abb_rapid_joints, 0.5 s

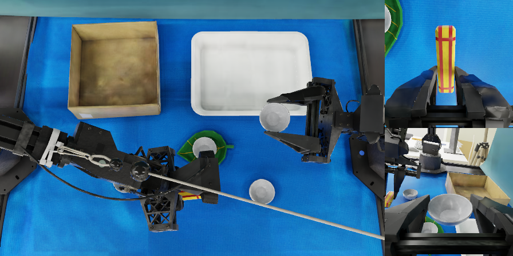R joints -5 -26 75 0 -48 -9, 29 -142 210, 10 100 0, 98 -10 16, 53. L joints -13 10 17 0 46 -18, -102 40 90, -7 -27 -96, -99 -7 9, 21. Camera -167 5 798, 28 0 -96, 2 -100 0
T_ROB_R: MoveAbsJ [-5.2,-26.1,75.2,-0.1,-48.3,-8.7], vmax, fine, tool0;
T_ROB_R: g_MoveTo 53.0;
T_ROB_L: MoveAbsJ [-13.5,10.4,17.3,-0.4,45.6,-17.8], vmax, fine, tool0;
T_ROB_L: g_MoveTo 20.8;

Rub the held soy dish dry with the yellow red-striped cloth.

T_ROB_R: MoveAbsJ [-5.5,-25.8,75.0,-0.4,-48.7,0.9], vmax, fine, tool0;
T_ROB_R: g_MoveTo 12.1;
T_ROB_L: MoveAbsJ [-15.1,21.1,9.5,-0.3,52.9,-19.0], vmax, fine, tool0;
T_ROB_L: g_MoveTo 0.0;
